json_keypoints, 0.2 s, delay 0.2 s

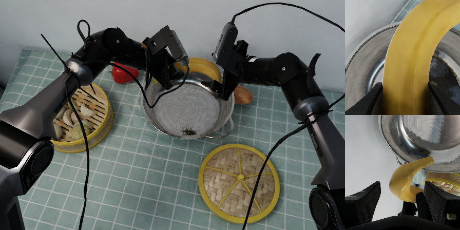R 496 -29 215, 41 65 -64, -90 20 -39, 71. L 491 62 205, 42 -55 -72, -84 -54 -8, 34. Camera 23 -18 793, 49 9 -87, 19 -98 0
{"right": {"points": [446.5, -106.9, 291.2, 537.4, -37.7, 232.5, 455.3, -19.9, 197.2]}, "left": {"points": [439.9, 128.5, 291.0, 468.0, 47.7, 202.7, 513.2, 76.9, 206.8]}}

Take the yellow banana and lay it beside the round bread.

{"right": {"points": [457.2, -93.7, 280.2, 542.1, -24.5, 219.0, 476.8, -8.6, 190.2]}, "left": {"points": [439.9, 128.6, 290.9, 473.9, 51.5, 203.1, 507.5, 73.2, 206.3]}}
